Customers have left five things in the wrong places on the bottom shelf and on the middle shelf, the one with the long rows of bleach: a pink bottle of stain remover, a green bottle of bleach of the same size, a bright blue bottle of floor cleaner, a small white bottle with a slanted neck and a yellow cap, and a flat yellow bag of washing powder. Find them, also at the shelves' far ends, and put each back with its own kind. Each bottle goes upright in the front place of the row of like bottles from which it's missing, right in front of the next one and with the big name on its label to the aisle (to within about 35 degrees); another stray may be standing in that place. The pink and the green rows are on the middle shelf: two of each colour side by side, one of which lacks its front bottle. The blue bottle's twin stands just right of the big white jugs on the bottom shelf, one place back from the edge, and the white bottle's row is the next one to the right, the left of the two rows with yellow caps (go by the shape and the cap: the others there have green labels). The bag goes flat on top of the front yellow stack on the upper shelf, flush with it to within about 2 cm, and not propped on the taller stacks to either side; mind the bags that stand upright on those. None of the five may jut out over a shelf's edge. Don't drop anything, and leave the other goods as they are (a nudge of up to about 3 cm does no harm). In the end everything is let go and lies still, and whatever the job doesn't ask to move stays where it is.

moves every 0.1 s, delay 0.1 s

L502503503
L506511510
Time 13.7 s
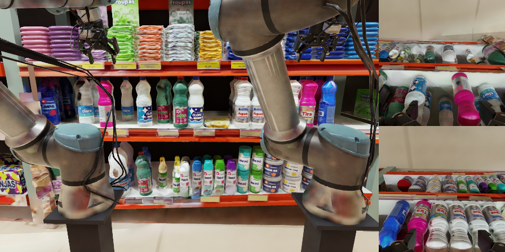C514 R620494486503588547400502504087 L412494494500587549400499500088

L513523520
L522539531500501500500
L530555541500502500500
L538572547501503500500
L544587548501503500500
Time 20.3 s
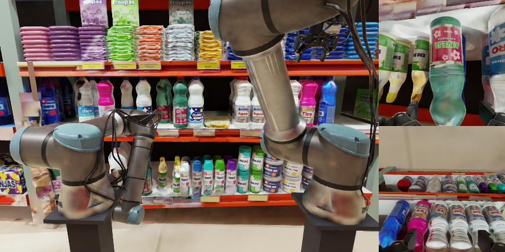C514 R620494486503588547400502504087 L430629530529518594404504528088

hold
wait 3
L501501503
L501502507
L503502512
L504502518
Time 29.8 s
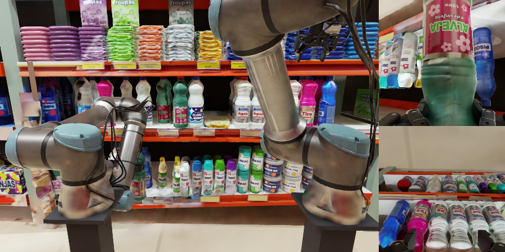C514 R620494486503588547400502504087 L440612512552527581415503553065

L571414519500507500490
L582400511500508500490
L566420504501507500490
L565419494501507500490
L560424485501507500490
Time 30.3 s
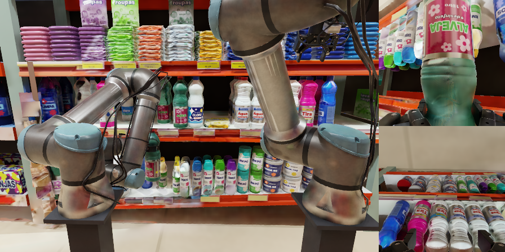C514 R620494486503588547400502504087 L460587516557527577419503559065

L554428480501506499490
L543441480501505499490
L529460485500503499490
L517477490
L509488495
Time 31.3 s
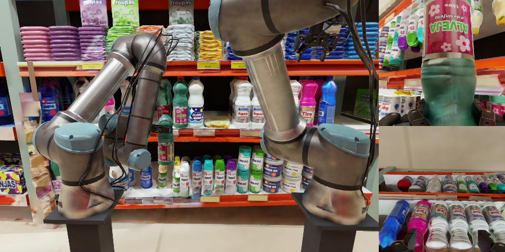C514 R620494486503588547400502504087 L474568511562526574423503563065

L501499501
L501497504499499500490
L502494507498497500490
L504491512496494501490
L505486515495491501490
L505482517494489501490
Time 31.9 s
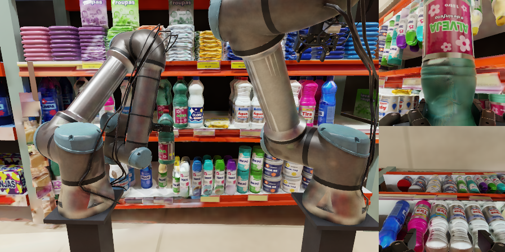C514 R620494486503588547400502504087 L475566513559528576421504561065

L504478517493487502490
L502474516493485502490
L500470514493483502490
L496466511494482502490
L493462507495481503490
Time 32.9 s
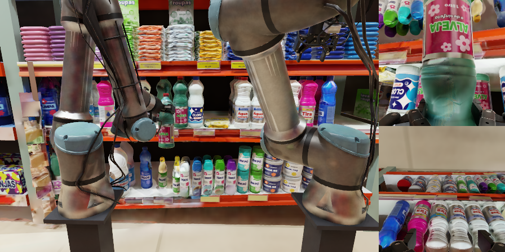C514 R620494486503588547400502504087 L472546518529538588404505529065

L475460491503485503490
L476463491504486503490
L478468492504488502490
L482474493503491502490
L486481495503493501490
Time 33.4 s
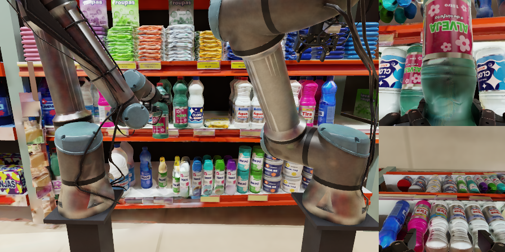C514 R620494486503588547400502504087 L466535515515536592401502515065

L491488497502496501490
L494493498
L497497499
L498499500
hold
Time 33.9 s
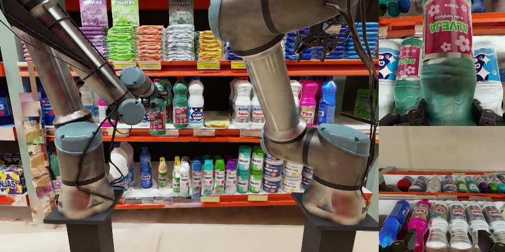C514 R620494486503588547400502504087 L464532515511534593401501512065

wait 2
L500502503495500500490
L500503506489500500490
L501503510482500500490
L501504514476500500490
L501503517475500501490
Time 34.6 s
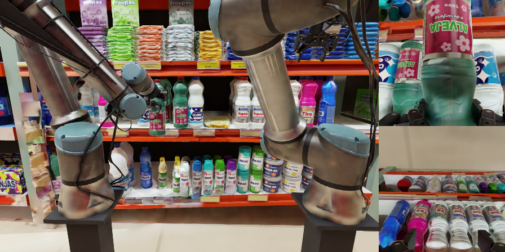C514 R620494486503588547400502504087 L464533516511543589401502511065

L500503519476500500490
L500502521482500500490
L500501522487500500490
L501500523492500500490
L501500524496500500490
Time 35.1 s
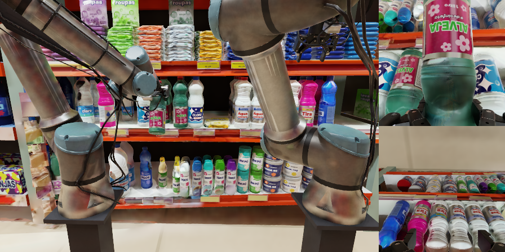C514 R620494486503588547400502504087 L464534522511561579401503511065

L502499525
L502499525
L502498525
L502499525
L502499525
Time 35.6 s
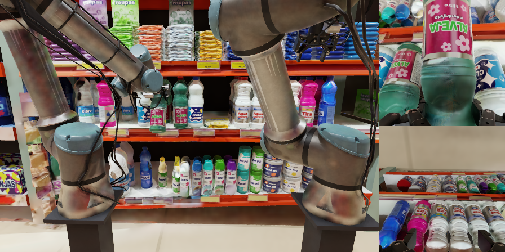C514 R620494486503588547400502504087 L464534530510562578401503511065

L502499525
L502497525
L502495525
L502490522503500499490
L502486520505500499490
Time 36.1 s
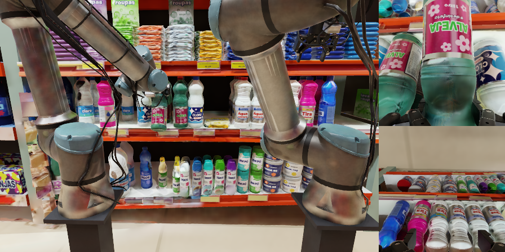C514 R620494486503588547400502504087 L464533537510562578401503511065

L502483519508500499490
L502481518510500499490
L501483517512500499490
L501486515513500499490
L501489513514500499490
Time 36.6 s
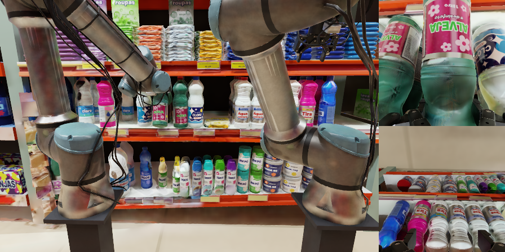C514 R620494486503588547400502504087 L464529542511554583401503511065

L501493511513500499490
L501494509512500499490
L501496508512500499490
L501497507511500499490
L501498507511500500490
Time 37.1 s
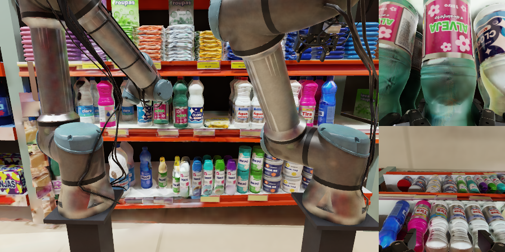C514 R620494486503588547400502504087 L464527545511543590401502511065

L502499506510500500490
L502499505509500500490
L502499505508500500490
L501500504508500499490
L501500504507501499490
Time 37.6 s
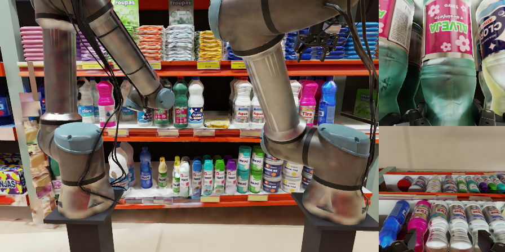C514 R620494486503588547400502504087 L464526547510534593401501511065

L501501503507501499490
L501501502506501500490
L501502502506500500490
L500503502505500500490
L500503501505500500490
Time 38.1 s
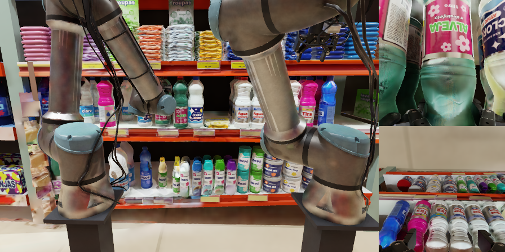C514 R620494486503588547400502504087 L464527548511528595401500511065

L501504501505500499490
L501504501505500499490
L501503500504500499490
L501502500
hold
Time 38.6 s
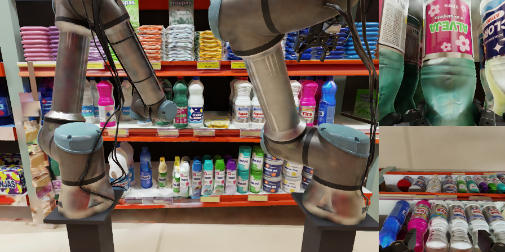C514 R620494486503588547400502504087 L464528548511523597401500511065

hold
hold
hold
L501500499500500500514
L501499499500500500514
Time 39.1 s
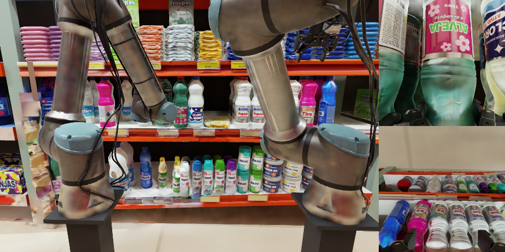C514 R620494486503588547400502504087 L464528548511522597401501511065

L500499499500500500514
L500499500500500500514
L500499500500500500513
hold
L499501496
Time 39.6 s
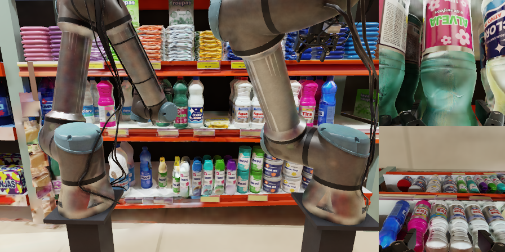C514 R620494486503588547400502504087 L465528548511522597401501511079

L499501493
L498501487
L498501482
L497501479
L497501477
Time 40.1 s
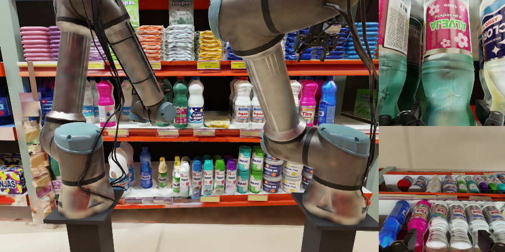C514 R620494486503588547400502504087 L464528545511522597401500511079

L497501476
L497500476
L497500476
L496500476
L496500476
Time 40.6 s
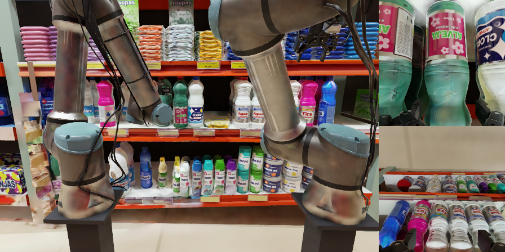C514 R620494486503588547400502504087 L463528538511522597401500511079

L496501477
L497501481
L498501482
L498500484
L498500484
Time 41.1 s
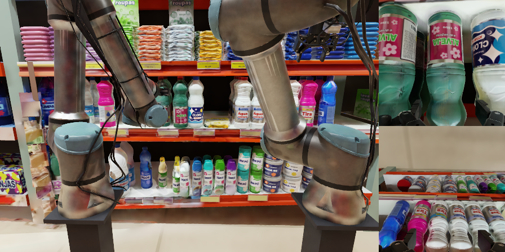C514 R620494486503588547400502504087 L463528532511522597401500511079

L498500488
L498500489500500500505
L498499490500500500505
L499498490500500500505
L499498490500500500505
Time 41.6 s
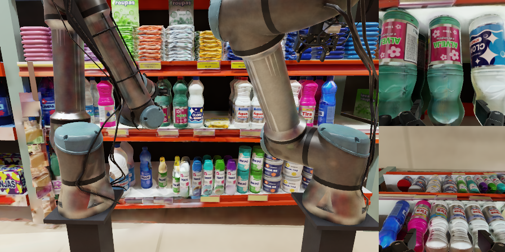C514 R620494486503588547400502504087 L462528528511522597401501511083

L499498492
L498495489
L498493487
L498491486
L498491486
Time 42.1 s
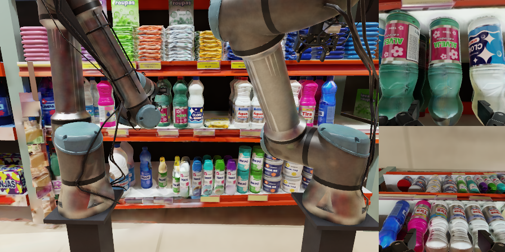C514 R620494486503588547400502504087 L462526525511522597401501511084

L498493489
L499496493
L499498496
L500499498
hold
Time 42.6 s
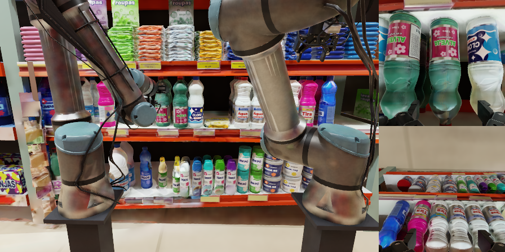C514 R620494486503588547400502504087 L461524522511522597401501511084

hold
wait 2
L513505495499504504500
L544517481496514514500
L582532459494527527500
L610546436492538538500
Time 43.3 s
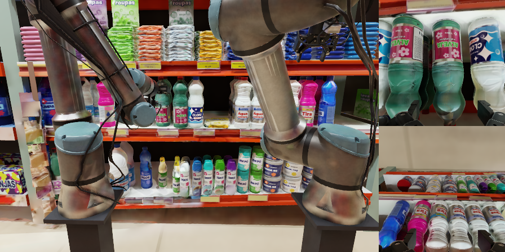C514 R620494486503588547400502504087 L467526520516525596402495517084

L594540443494533533500
L591542435496535534500
L570535443498529528500
L549526457499521520500
L531517471499514513500
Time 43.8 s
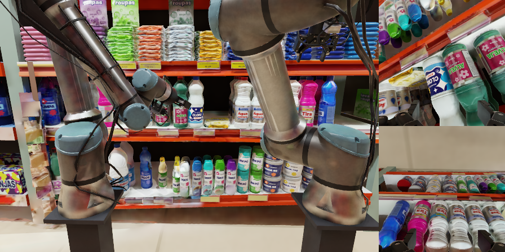C514 R620494486503588547400502504087 L495538502536539584421465550084

L516509484500507507500
L508505492500504504500
L504502496
L502501499
hold
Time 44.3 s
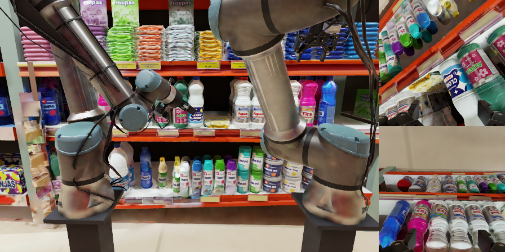C514 R620494486503588547400502504087 L499541498539542582427460555084

hold
hold
L505501503500500502500
L519507508501501511500
L539515517501503524500
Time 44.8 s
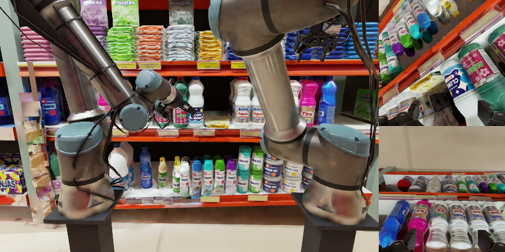C514 R620494486503588547400502504087 L500541498539542582428459556084

L559528526502506538500
L574540536501509550500
L582552543500512558500
L581560548498514561500
L574564548496515560500
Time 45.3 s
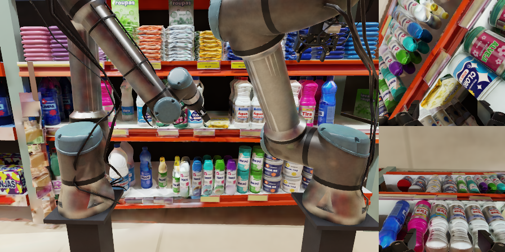C514 R620494486503588547400502504087 L520551508523556580458432560084

L560561543494513553500
L544549534494511541500
L527534523496507527500
L515520514497504516500
L507511507499502508500
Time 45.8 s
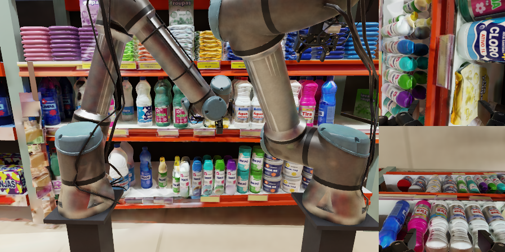C514 R620494486503588547400502504087 L535566518504566575499425566084

L503505504499501504500
L501503502
hold
hold
hold
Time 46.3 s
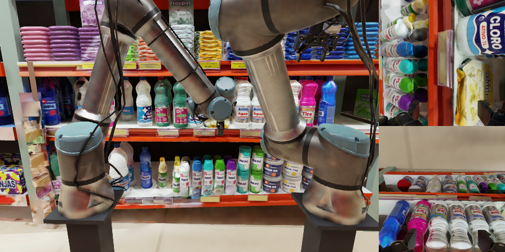C514 R620494486503588547400502504087 L536568519502567574503426567084

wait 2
L500500503
L500502506
L500503512
L501505516
L501506519
L501506520
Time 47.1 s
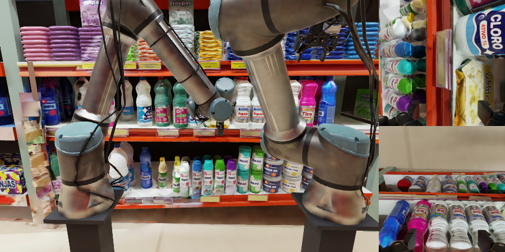C514 R620494486503588547400502504087 L536569522502567574502426567084

L501505517
L501505516
L501505515
L501505515
L501503511
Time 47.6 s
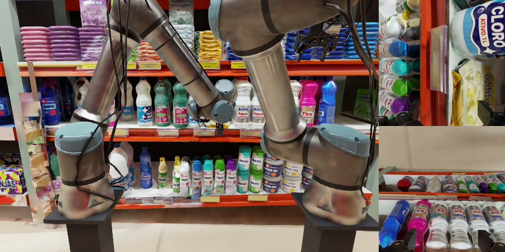C514 R620494486503588547400502504087 L536570527502567574502426567084

L501503511
L501503510
L501503510
L501503510
L501503508
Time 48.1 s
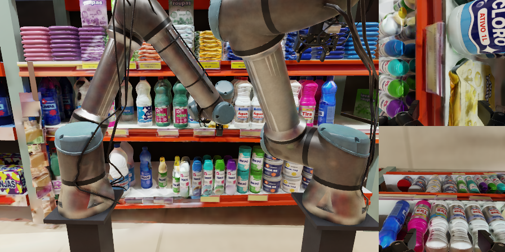C514 R620494486503588547400502504087 L536572531502567574502426567084

L501503507
L501504506
L501505505
L501505505
L501505504
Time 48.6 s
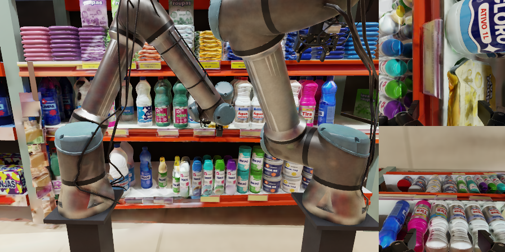C514 R620494486503588547400502504087 L536573533502567574502426567084

L500504504
L500504503
L500503502
L500503502
L501503501
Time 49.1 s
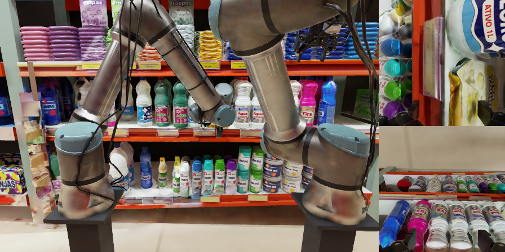C514 R620494486503588547400502504087 L536574534502567574502426567084

L501503501
L501503500
L500503500
L500503500
L500504500
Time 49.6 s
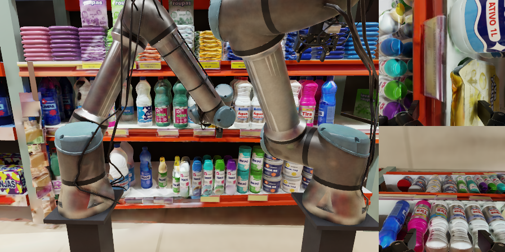C514 R620494486503588547400502504087 L536575534502567574502426567084

L500504500
L500504500
L500504500
L500503500
L500503499
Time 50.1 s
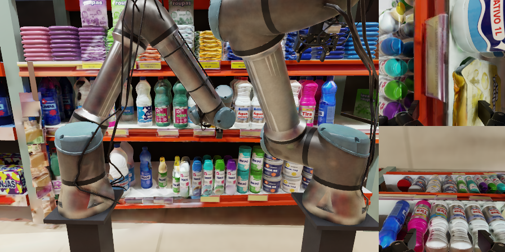C514 R620494486503588547400502504087 L536576534502567574502426567084

L500502499
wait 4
L499500497
L499500495
L499500491
L499500489
L500500487
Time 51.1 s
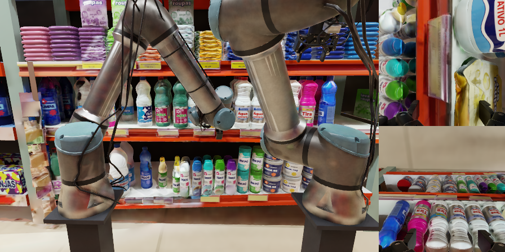C514 R620494486503588547400502504087 L536576533502567574502426567084

L500500486
L500500489
L500500489
L500500490
L500500490
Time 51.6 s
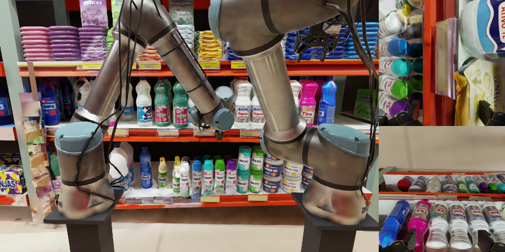C514 R620494486503588547400502504087 L536576529502567574502426567084

L500500490
L500500491
L499500492
L499500492
L499500494
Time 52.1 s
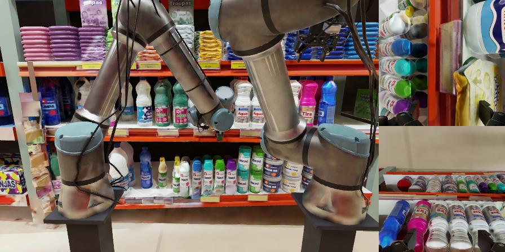C514 R620494486503588547400502504087 L536576527502567574502426567084

L500500494
L500500495
L500500495
L500500495
L500500495
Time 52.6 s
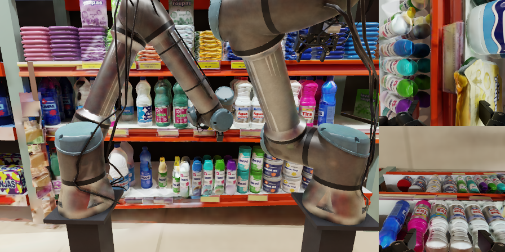C514 R620494486503588547400502504087 L536576525502567574502426567084

L500500495
L500500495
L500500495
L500500495
L500500495
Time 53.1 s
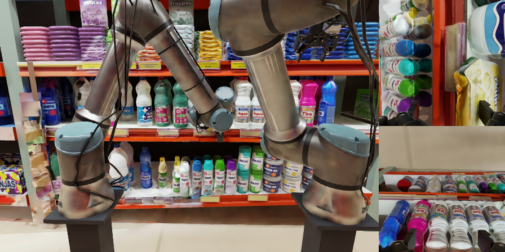C514 R620494486503588547400502504087 L536576524502567574502426567084

L500500495
L500500495
L500500496
L500500498
hold
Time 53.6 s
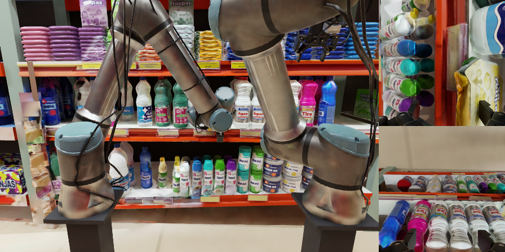C514 R620494486503588547400502504087 L536577523502567574502426567084

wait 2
L500496499501500500500
L500493500502500500500
L500490500509501499500
L499488502517502499500
L500487503523503498493
L499488503527504498493
L498489504529504498487
